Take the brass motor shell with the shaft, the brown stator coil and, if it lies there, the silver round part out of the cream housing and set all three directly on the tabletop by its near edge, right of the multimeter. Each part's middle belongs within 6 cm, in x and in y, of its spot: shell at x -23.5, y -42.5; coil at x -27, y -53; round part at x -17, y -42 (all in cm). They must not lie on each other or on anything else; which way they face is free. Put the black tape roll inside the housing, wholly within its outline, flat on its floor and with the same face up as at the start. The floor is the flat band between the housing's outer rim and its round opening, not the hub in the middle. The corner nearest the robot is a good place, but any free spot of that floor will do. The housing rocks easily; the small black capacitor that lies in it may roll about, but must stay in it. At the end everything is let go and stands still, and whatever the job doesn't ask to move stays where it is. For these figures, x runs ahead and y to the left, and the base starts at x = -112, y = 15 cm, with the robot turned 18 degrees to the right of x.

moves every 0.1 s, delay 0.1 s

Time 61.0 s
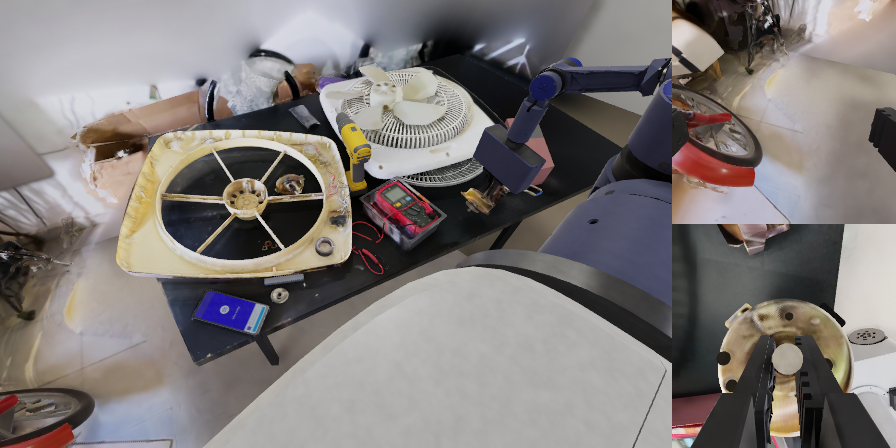C553 R600658395500600500543500410008e655544342 L316675276445556562573497568082e413650166 E457553

R500514500
R501514500
R500514500
R500514499
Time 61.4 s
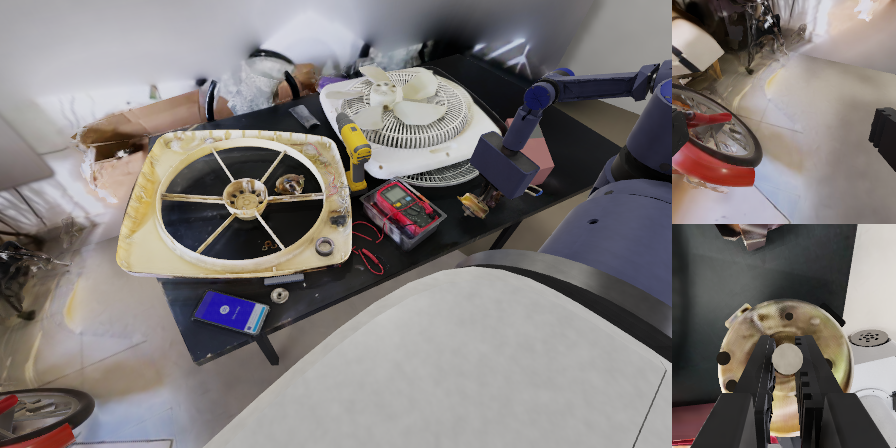C553 R599665395500600500543500410008e653544346 L316675276445556562573497568082e413650166 E457553

R500509499
R500508500
R500511501
R500510500
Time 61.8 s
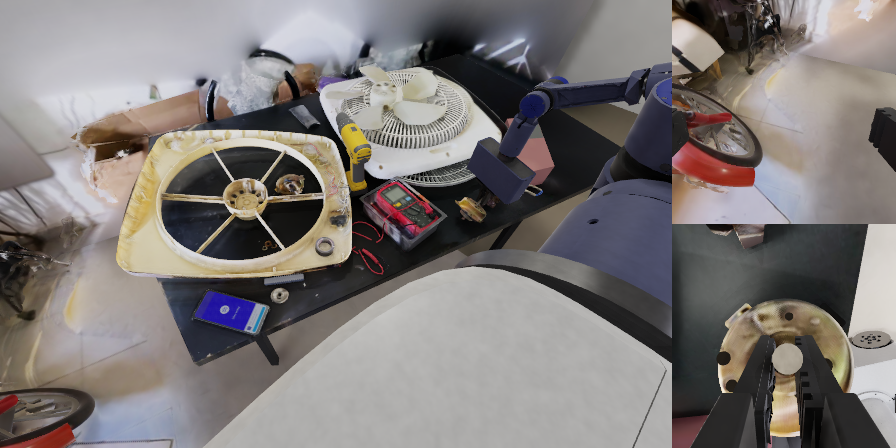C553 R599669395500600500543500410008e652544348 L316675276445556562573497568082e413650166 E457553

R500507499
R499504500
R500504500
R500502500500500500525
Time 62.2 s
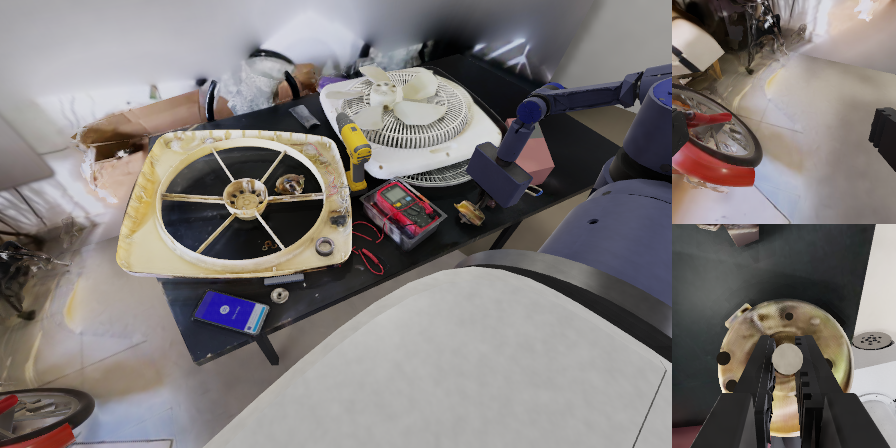C553 R599671395500600500543500410008e651544350 L316675276445556562573497568082e413650166 E457553

R500500500500501500525
R500500500500501500516
hold
hold
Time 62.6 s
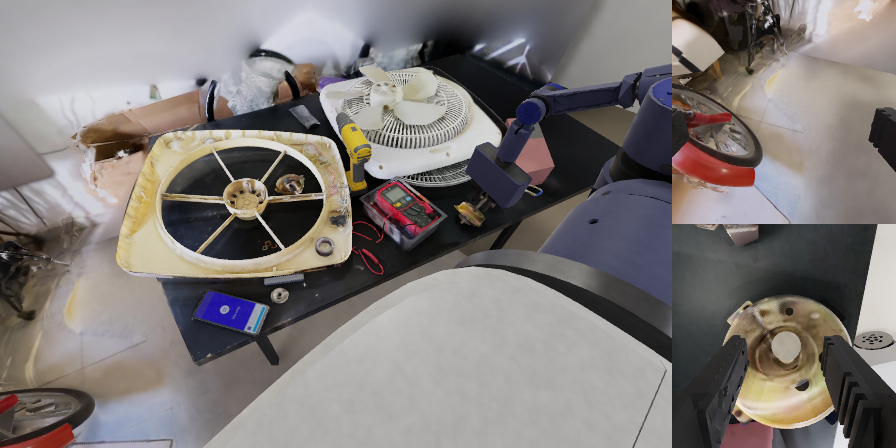C553 R599672395500600500543500410032e651544350 L316675276445556562573497568082e413650166 E457553

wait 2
R500494500
R500488500
R500486500
R500488501
R500488501500500500526
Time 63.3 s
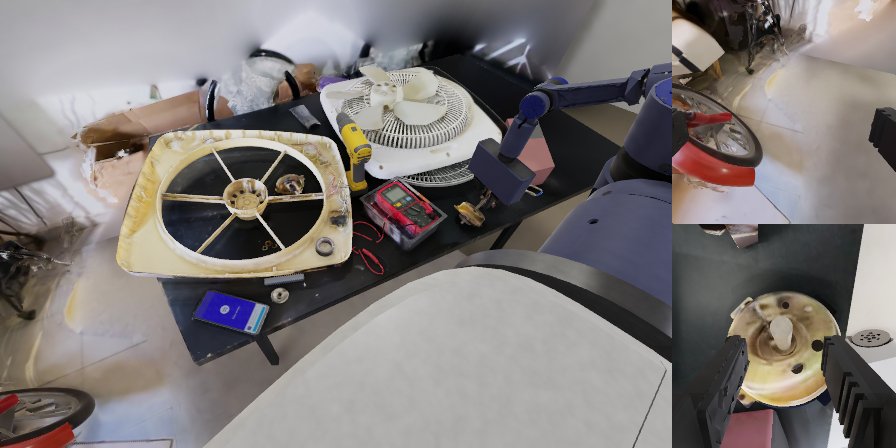C553 R599667395500600500542500409032e652544347 L316675276445556562573497568082e413650166 E457553

R500487500500500500526
R500486500500500500513
R500486500
R500486501
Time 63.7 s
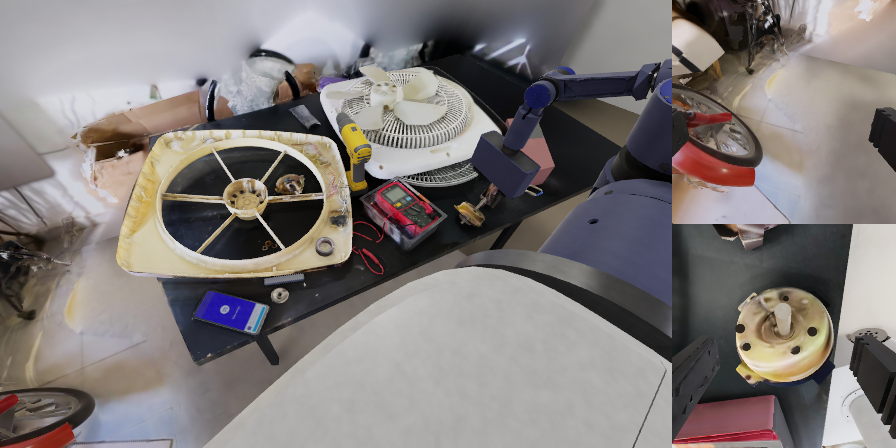C553 R599662395500600499542499409058e654544344 L316675276445556562573497568082e413650166 E457553

R500486501
R500490500
R500496500
hold
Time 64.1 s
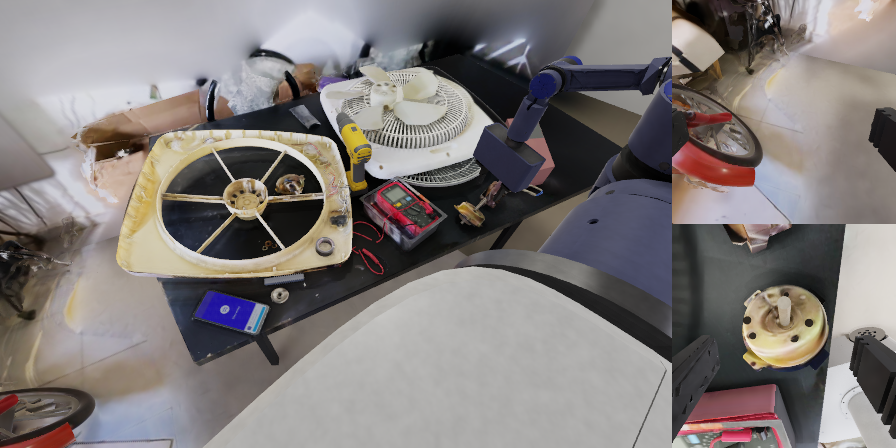C553 R599657395500600500542500409058e655544342 L316675276445556562573497568082e413650166 E457553

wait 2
R499500500500499500500e499500502
R497501501500496500500e498501504
R492501502500493500500e496502508
R488502503499491500500e494502512
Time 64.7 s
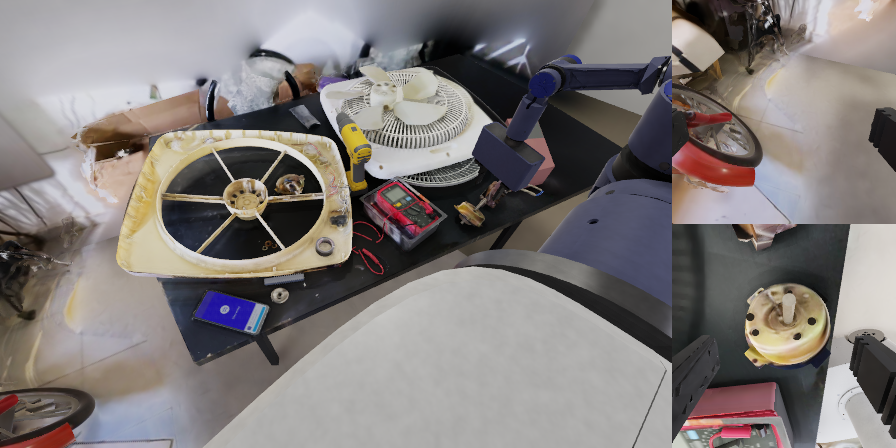C553 R598657395500600500546500411058e655544343 L316675276445556562573497568082e413650166 E457553

R484503503499487499500e492503515
R481503503500484499500e490503517
R477502504500481500500e489503519
R474503504499479500500e486504521
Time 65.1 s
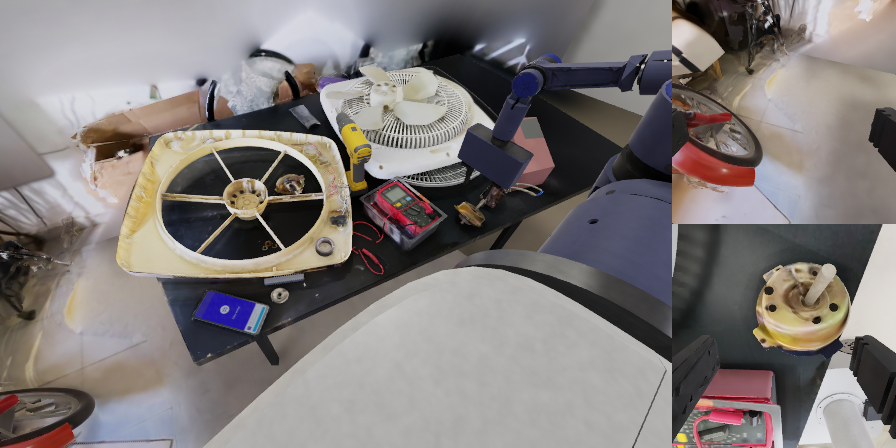C553 R591658397501600499564499423058e651546349 L316675276445556562573497568082e413650166 E457553

R470504504499477500500e483505525
R466504503499474500500e481505526
R464504502499472500500e478505527
R461504501499471500500e476506527
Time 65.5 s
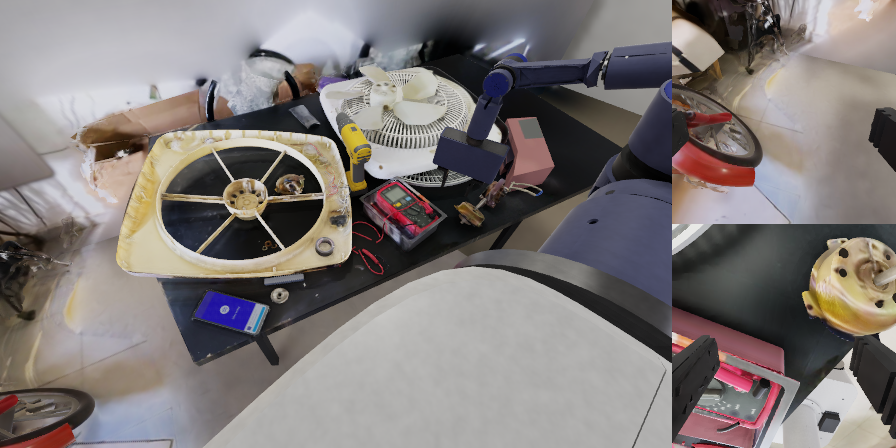C553 R575659398501600498590498457058e642548361 L316675276445556562573497568082e413650166 E457553

R460504499499469500500e474506527
R457503497500467500500e471505528
R455503496500466500500e468505528
R454503495499465500500e465506527
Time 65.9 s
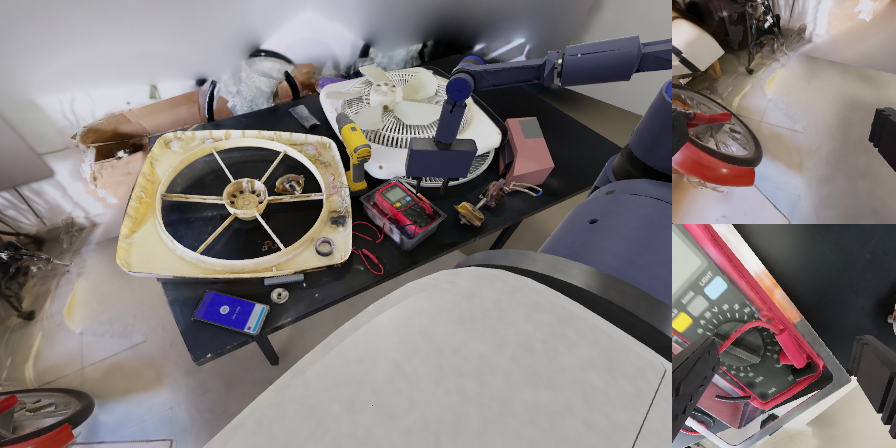C553 R560661397502600498600498499058e632550372 L316675276445556562573497568082e413650166 E457553

R453503492499464500500e462506526
R452502489499463500500e460505524
R450502487500462500500e457505523
R451502485500461500500e456505520
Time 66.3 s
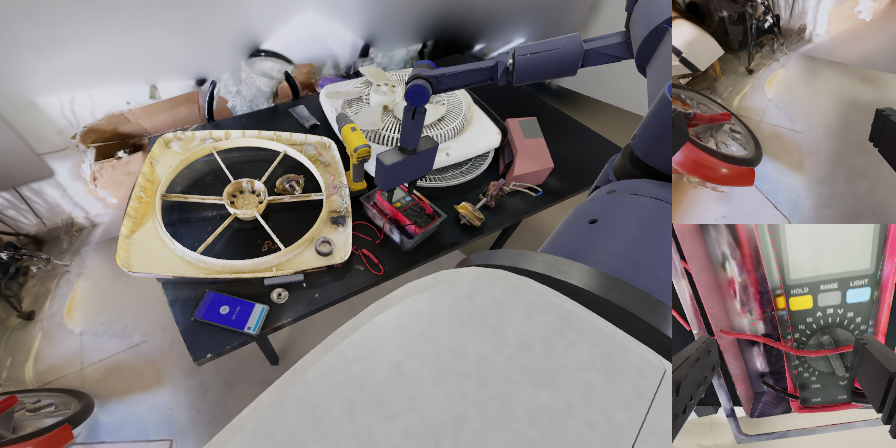C553 R537662393503600498581498559058e613553383 L316675276445556562573497568082e413650166 E457553

R452501482499461500500e455505518
R452501480499461500500e454505516
R451500477500461500500e451504513
R453500475500461500500e451504510
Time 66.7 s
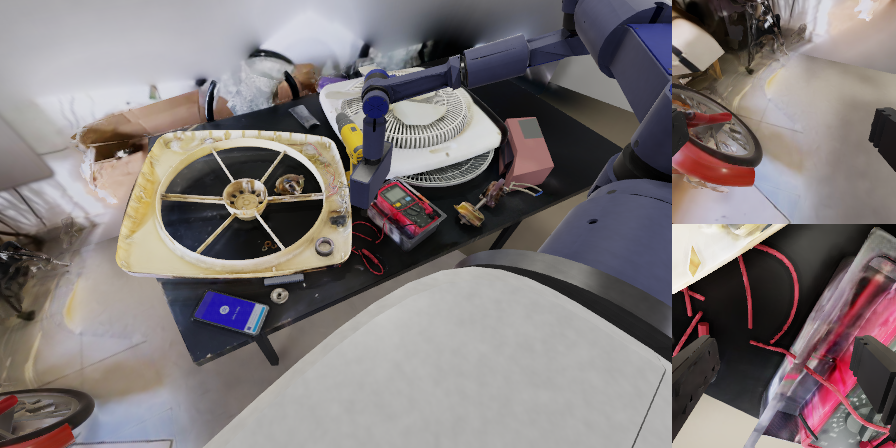C553 R519663386504600499539499592058e596555390 L316675276445556562573497568082e413650166 E457553

R455500473500461500500e451504508
R456499471500462499500e450503505
R458499469501463499500e451503502
R461499468501463500500e453502499
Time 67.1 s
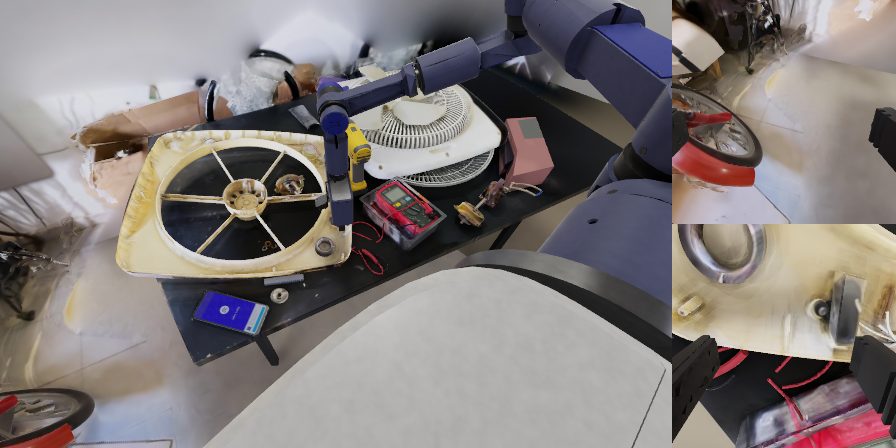C553 R501663374504600502481499598058e575556393 L316675275445556562573497568082e413650166 E457553

R463498467500464499500e455501497
R465498467500466499500e455502495
R468498466501467499500e458502493
R470498466501468499500e460501491
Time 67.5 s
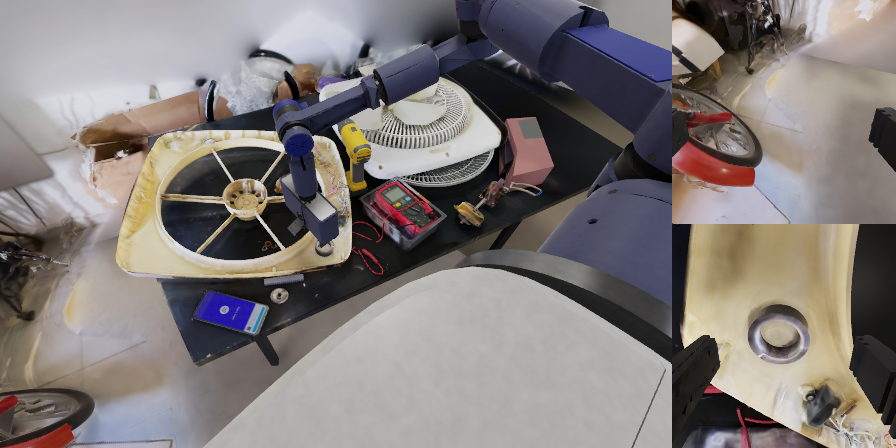C553 R485662361503600505433499574058e556557391 L316675275445556562573497568082e413650166 E457553

R473498467500470499500e463500490
R476497468501472499500e466500490
R479497469501474499500e469500489
R482498471501476499500e472500489
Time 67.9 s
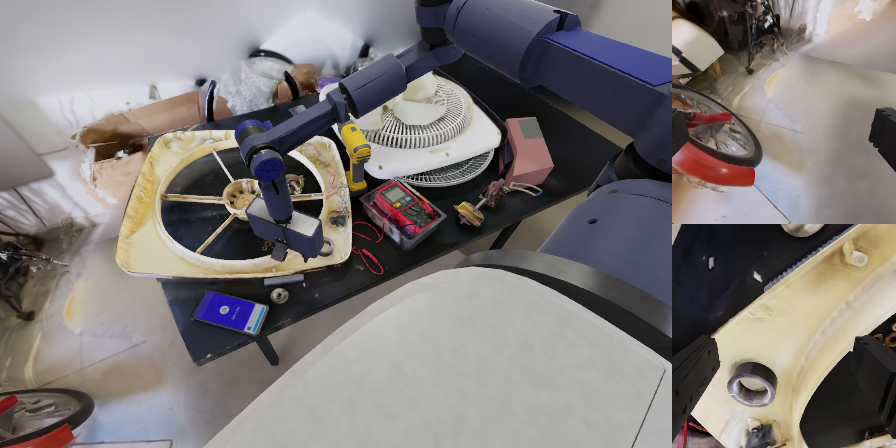C553 R475661347502600507407499537058e541557387 L316675275445556562573497568082e413650166 E457553

R484498474501478500500e475500489
R486498476501480500500e478500490
R489499480501484499500e481500490
R491499482500487499500e484500491
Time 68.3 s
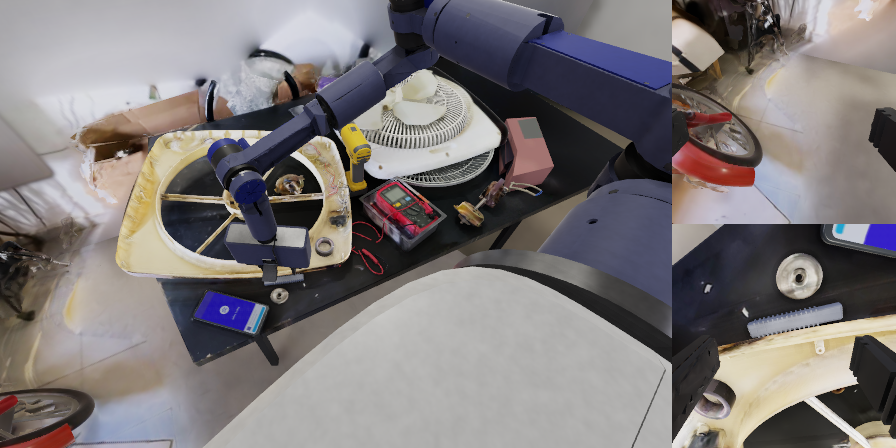C553 R467660336500600509400500503058e530557383 L316675275445556562573497568082e413650166 E457553

R493499486500489500500e488500493
R495499490500492500500e491500495
R497500494500496500500e494500497
R499500497e497501498
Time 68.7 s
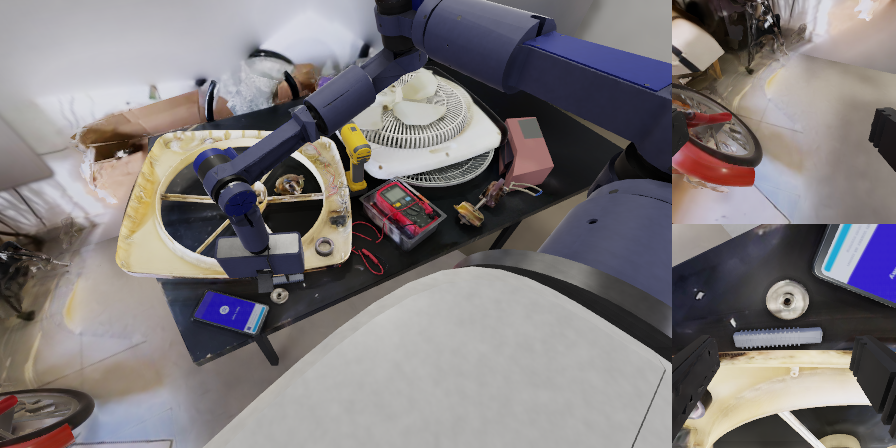C553 R466659332499600509400500492058e526557380 L316675275445556562573497568082e413650166 E457553

hold
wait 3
R499506500
R499512502
R499513503
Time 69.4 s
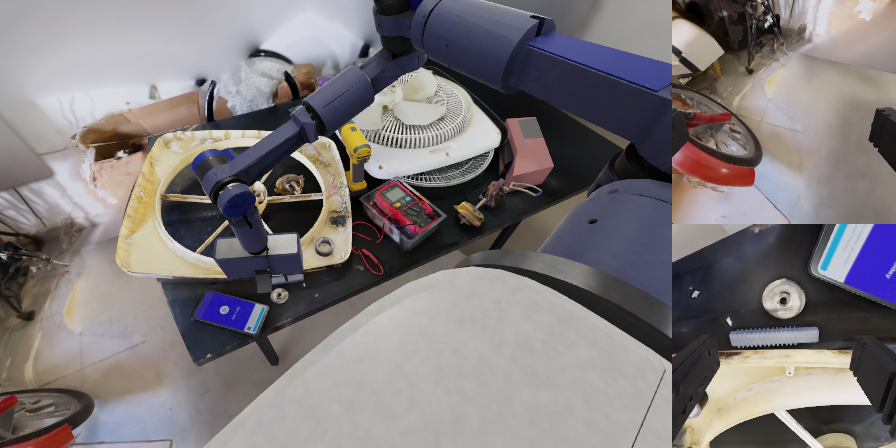C553 R465660332499600510400500491058e526557380 L316675275445556562573497568082e413650166 E457553

R500514502
R500513501
R500512502
R500510502
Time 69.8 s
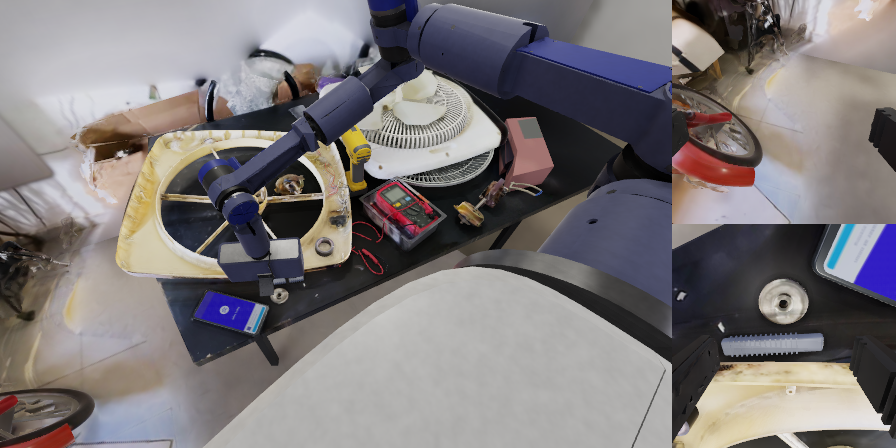C553 R465667334499600510400500491058e526561380 L316675275445556562573497568082e413650166 E457553

R500510501
R500509501
R500507501
R500506500
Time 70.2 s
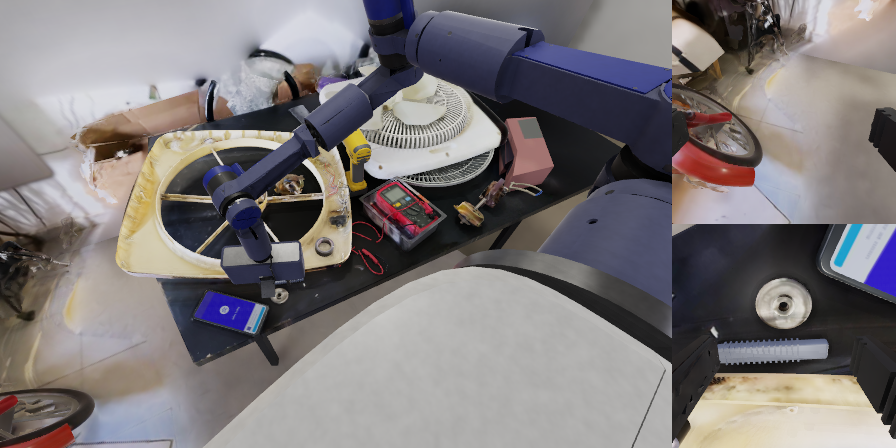C553 R465670334499600510400500491058e526563380 L316675275445556562573497568082e413650166 E457553

R500506500
R500506501
R500505501
R500505500
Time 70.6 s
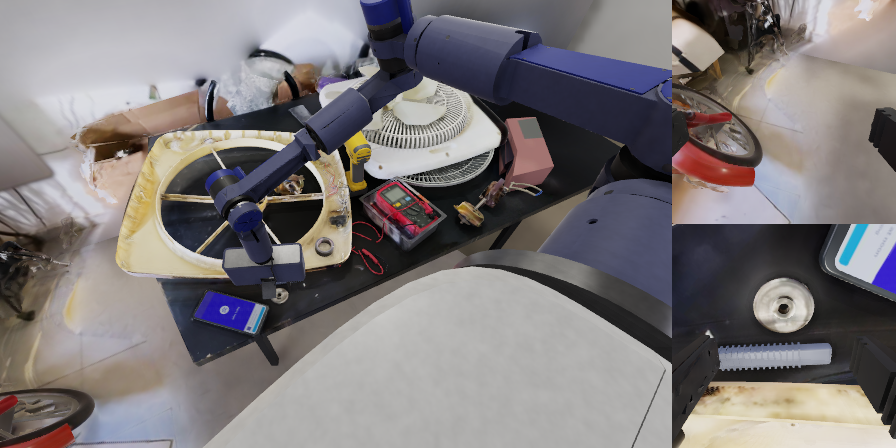C553 R465672335499600510400500491058e526564380 L316675275445556562573497568082e413650166 E457553

R500505500
R500504500
R500503500
R499503500
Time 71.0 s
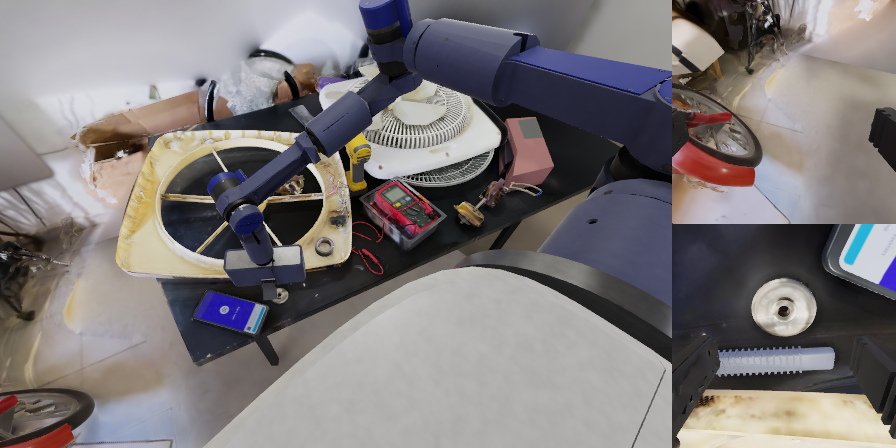C553 R465674335499600510400500491058e525565379 L316675275445556562573497568082e413650166 E457553

R499504500
R500504500
R500504501
R500503501
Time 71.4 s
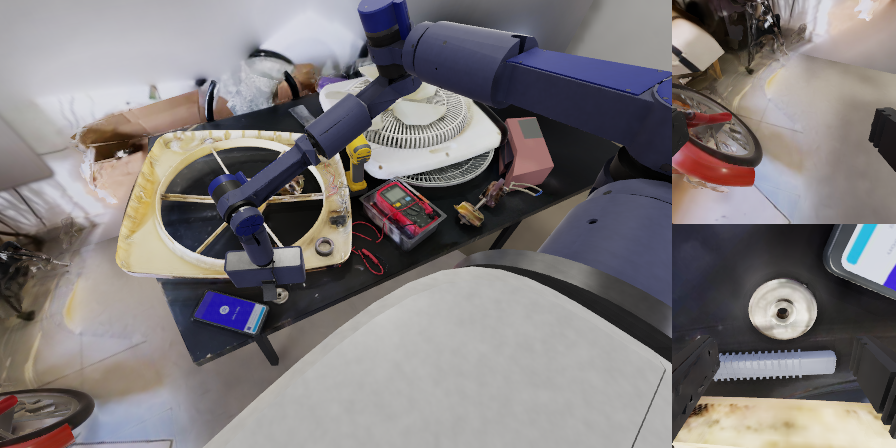C553 R464676335499600510400500491058e525566379 L316675275445556562573497568082e413650166 E457553

R500503500
R500504500
R500504500
R500502500
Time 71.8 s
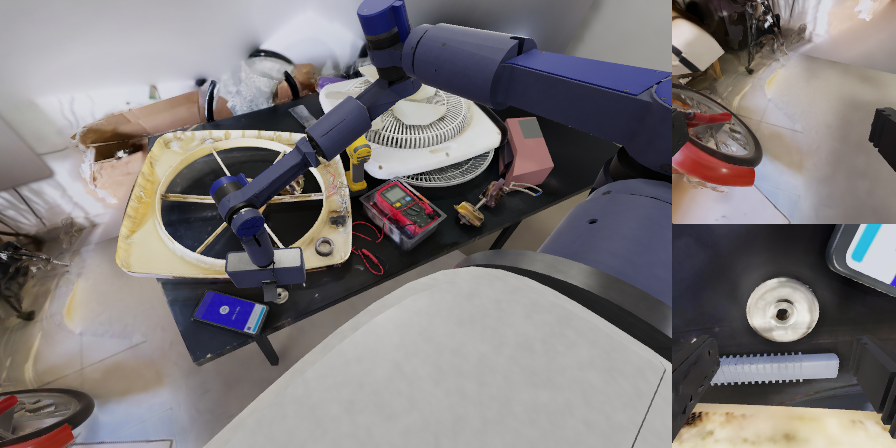C553 R464677336499600510400500491058e525567379 L316675275445556562573497568082e413650166 E457553

hold
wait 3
R501504498
R501507497
R501508498
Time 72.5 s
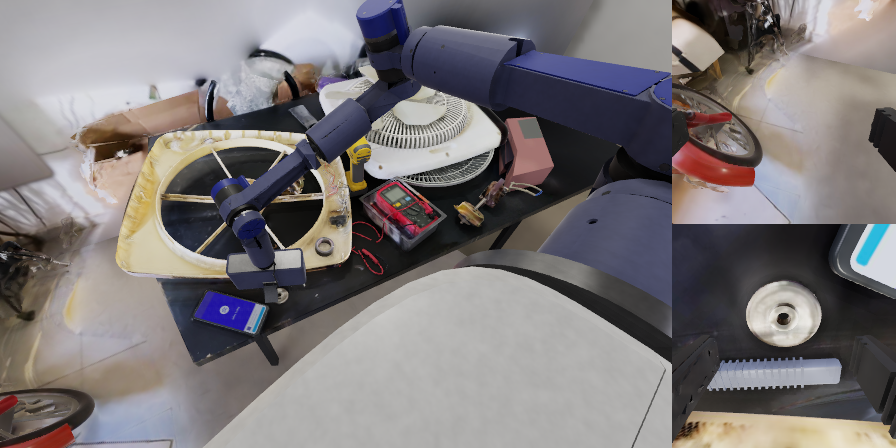C553 R465678335499600510400500491058e525568379 L316675275445556562573497568082e413650166 E457553

R501508499
R501510500
R500513501
R500509501
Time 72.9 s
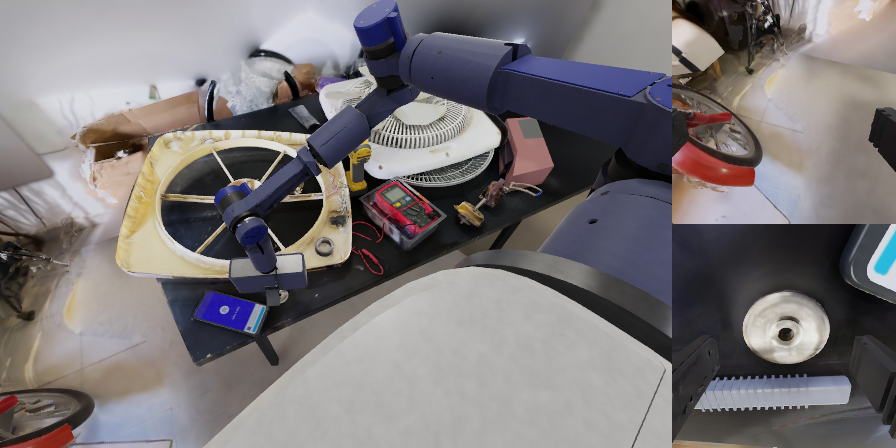C553 R465683335499600510400500491058e525571378 L316675275445556562573497568082e413650166 E457553

R500506500
R500505500
R500505500
R500504500
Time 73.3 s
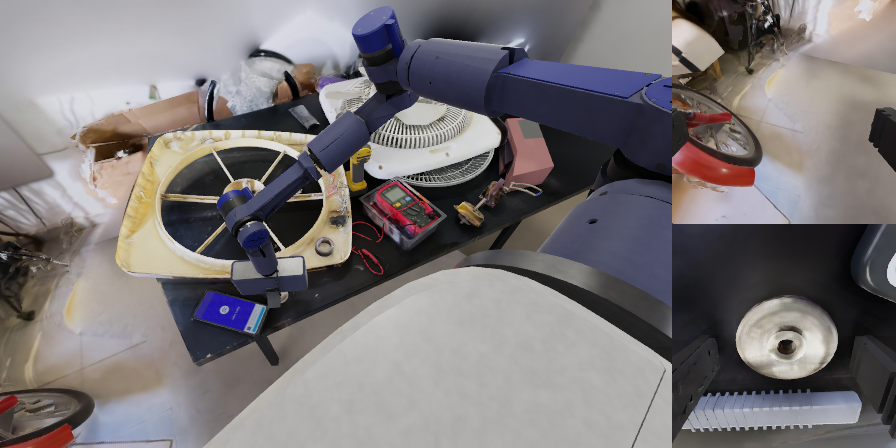C553 R465685335499600510400500491058e525572378 L316675275445556562573497568082e413650166 E457553

R500502500500500500460
R500500500500500500460
R500500500500500500460
R500500500500500500463
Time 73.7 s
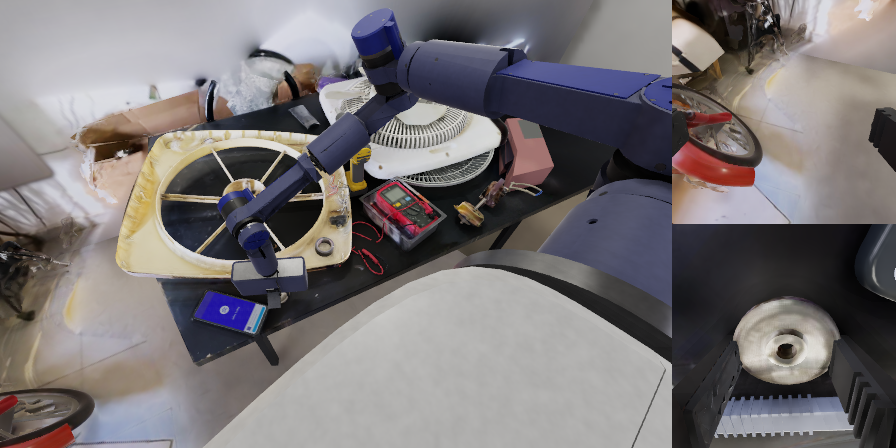C553 R465686335499600510400500491038e525573378 L316675275445556562573497568082e413650166 E457553

R500500500500500500463
R500500500500500500463
R500494500
R500488500
R499486500
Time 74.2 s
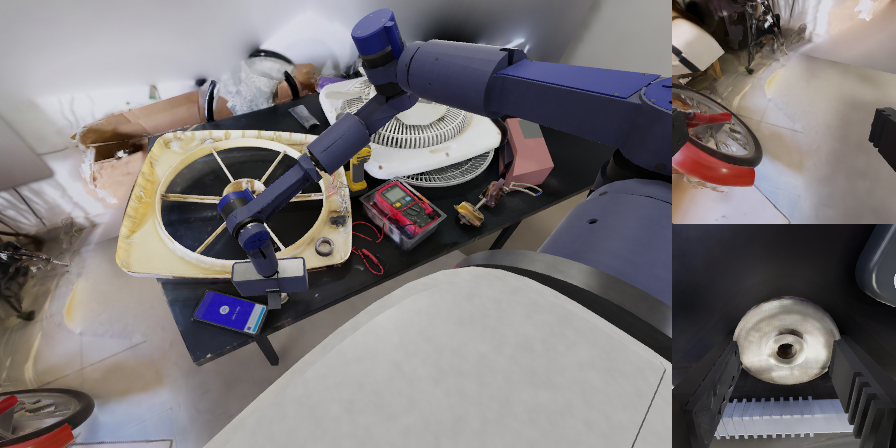C553 R465685335499600510400500491038e525572378 L316675275445556562573497568082e413650166 E457553

R499486501
R500486500
R500486500
R500486500
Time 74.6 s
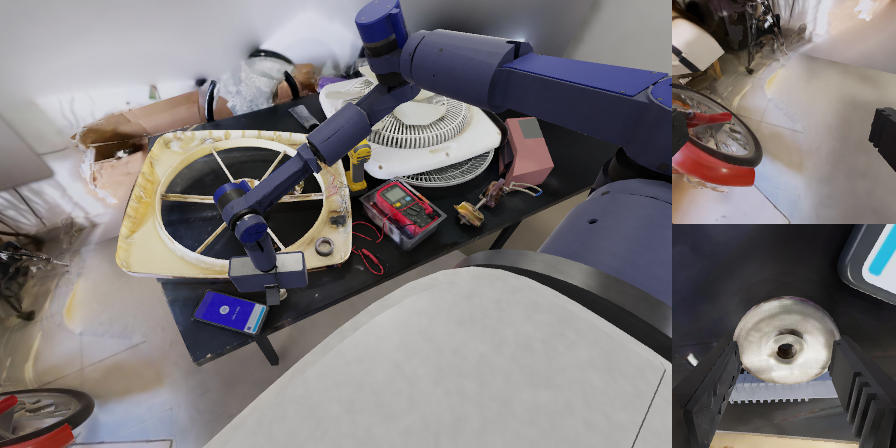C553 R465679335499600510400500490038e525569379 L316675275445556562573497568082e413650166 E457553

R500487500
R499487501
R499486501
R500486500
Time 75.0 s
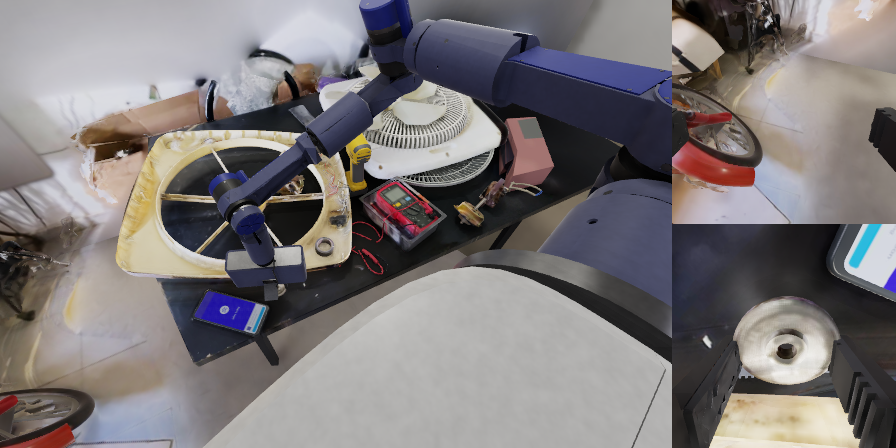C553 R465674335499600510400500491038e526565380 L316675275445556562573497568082e413650166 E457553

R500486500
R500486500
R499486500
R499486500
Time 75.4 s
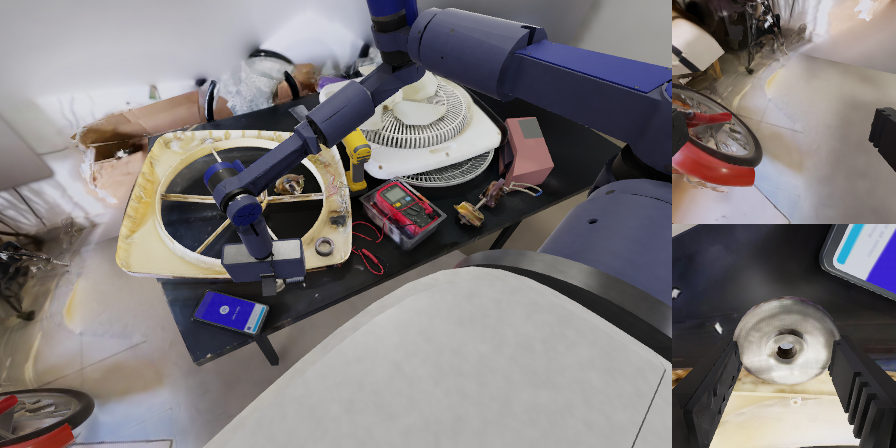C553 R465668335499600509400500490038e526561380 L316675275445556562573497568082e413650166 E457553

R500487501
R500493501
hold
hold
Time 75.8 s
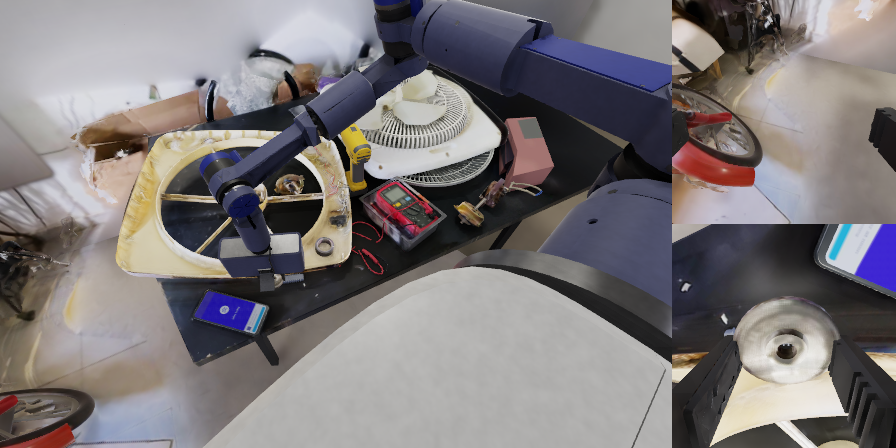C553 R465664335499600510400500491038e527559381 L316675275445556562573497568082e413650166 E457553

hold
R504498504500503500490e504499503
R516492517499512500490e520495511
R531485531498522500490e540491520
R543479539498530501490e558489523
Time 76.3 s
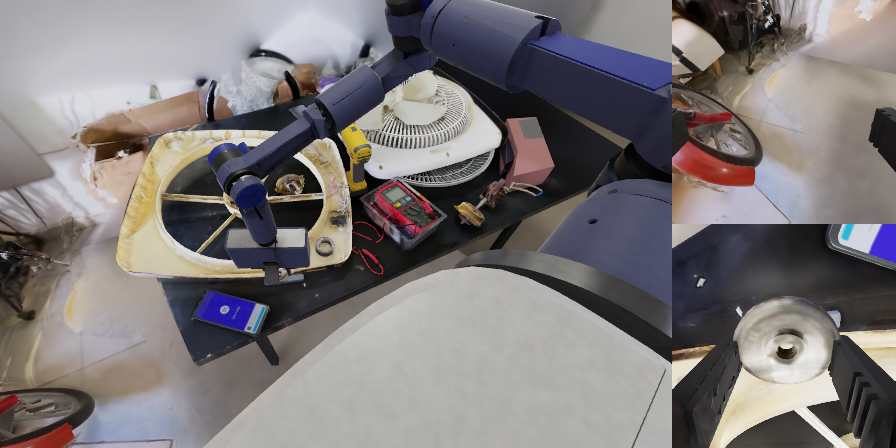C553 R470661340500600508400500504038e534557384 L316675275445556562573497568082e413650166 E457553

R551475542498535501490e571487522
R556472539498537502490e577486517
R555472533498536502490e577487510
R550475525498532502490e570490503
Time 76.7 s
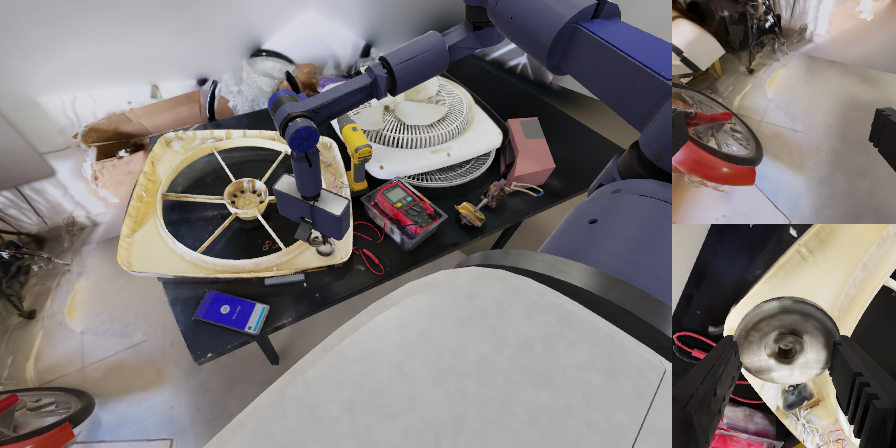C553 R492650356502600505416499554038e562552392 L316675276445556562573497568082e413650166 E457553

R539481516499525502490e555493499
R523489509500515501490e533496498
R509495503500505500490e513498499
R502499501
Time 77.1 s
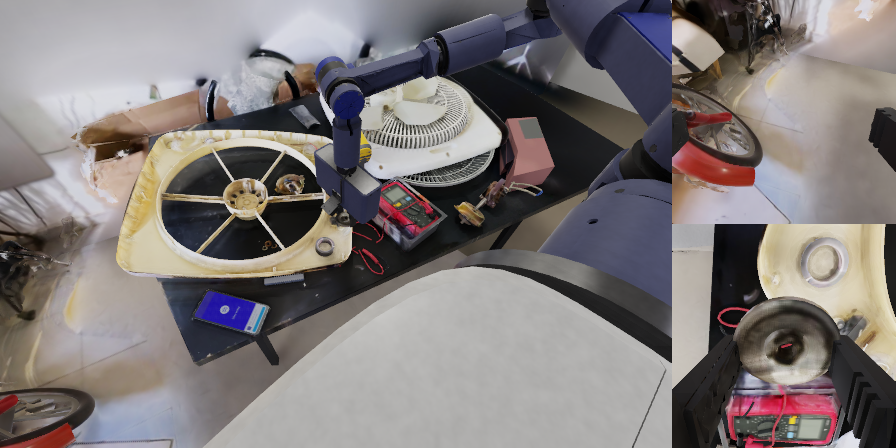C553 R506643362502600503437499578038e583549392 L316675276445556562573497568082e413650166 E457553

hold
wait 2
R504503506499506500490e508501499
R516511524497522500490e526505497
R534521547495541499490e547508492
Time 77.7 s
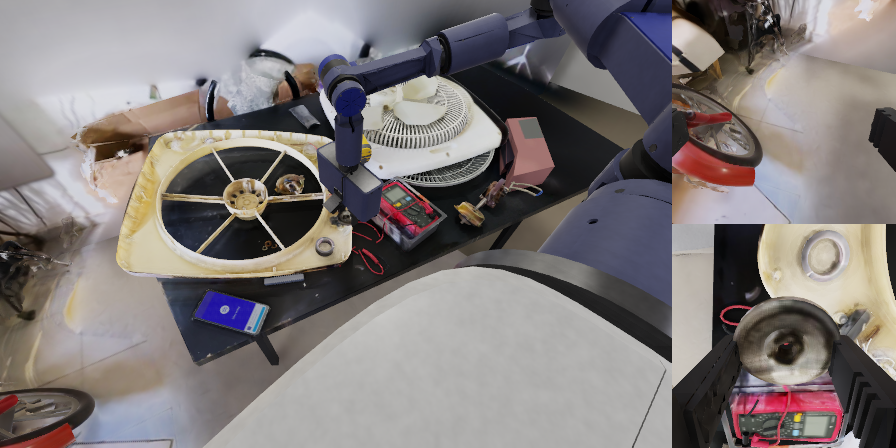C553 R508644367501600501448499586038e589550391 L316675275445556562573497568082e413650166 E457553

R557530563494555497490e562508485
R580535572495565496490e571506477
R602536573497570495490e575503468
R616532563499567494490e569499463
